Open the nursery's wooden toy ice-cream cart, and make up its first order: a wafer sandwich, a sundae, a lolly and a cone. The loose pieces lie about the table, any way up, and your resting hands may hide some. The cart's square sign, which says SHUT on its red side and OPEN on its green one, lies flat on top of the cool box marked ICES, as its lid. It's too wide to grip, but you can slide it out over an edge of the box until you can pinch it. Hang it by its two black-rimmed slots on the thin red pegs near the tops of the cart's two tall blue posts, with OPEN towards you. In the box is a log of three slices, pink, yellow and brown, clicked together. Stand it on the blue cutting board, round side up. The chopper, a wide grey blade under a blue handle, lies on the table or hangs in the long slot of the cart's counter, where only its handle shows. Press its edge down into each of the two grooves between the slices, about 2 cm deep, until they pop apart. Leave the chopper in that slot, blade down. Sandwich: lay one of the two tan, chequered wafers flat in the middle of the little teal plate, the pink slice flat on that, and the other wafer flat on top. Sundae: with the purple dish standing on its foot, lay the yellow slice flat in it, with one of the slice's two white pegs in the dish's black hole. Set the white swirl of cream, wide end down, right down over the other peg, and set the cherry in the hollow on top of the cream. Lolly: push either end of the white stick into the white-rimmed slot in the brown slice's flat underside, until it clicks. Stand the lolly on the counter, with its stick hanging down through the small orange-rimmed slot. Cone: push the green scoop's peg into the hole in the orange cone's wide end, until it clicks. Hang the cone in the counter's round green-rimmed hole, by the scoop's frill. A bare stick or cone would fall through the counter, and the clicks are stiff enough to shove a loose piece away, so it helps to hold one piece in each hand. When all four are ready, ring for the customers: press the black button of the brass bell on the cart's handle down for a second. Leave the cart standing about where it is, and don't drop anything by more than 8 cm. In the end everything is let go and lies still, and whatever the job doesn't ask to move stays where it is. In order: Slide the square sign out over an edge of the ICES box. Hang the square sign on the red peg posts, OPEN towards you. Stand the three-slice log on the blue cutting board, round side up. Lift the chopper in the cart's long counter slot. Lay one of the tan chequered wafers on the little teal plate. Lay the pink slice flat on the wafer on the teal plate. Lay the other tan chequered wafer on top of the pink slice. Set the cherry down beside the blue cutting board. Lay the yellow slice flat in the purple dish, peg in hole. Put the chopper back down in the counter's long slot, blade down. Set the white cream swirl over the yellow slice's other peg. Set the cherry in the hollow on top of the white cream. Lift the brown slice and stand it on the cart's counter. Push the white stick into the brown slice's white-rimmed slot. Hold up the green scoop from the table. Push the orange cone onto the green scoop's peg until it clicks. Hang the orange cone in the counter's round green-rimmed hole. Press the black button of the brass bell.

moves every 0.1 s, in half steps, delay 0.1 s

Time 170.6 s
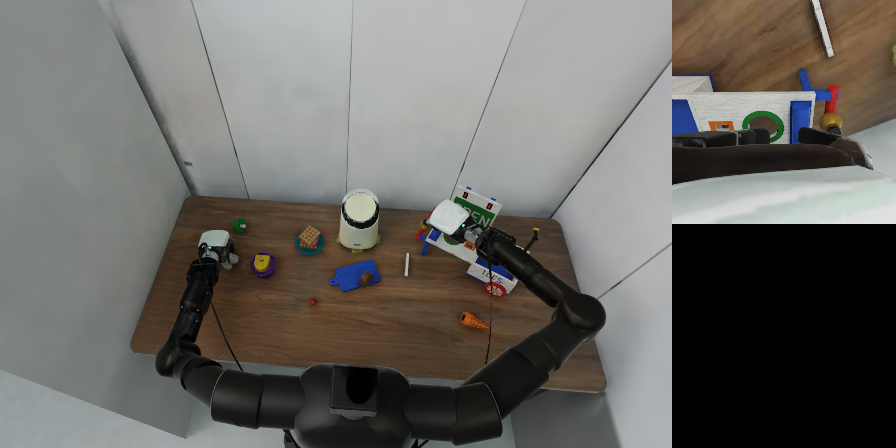C556 R583749413514596524416499554026e629701327 L416786411518598497492504600047e404752317

L510498500499502535500e528520515
L512500499499502535500e535528513
L516504499496500531500
L512504499497500533500
L510504500497500535500
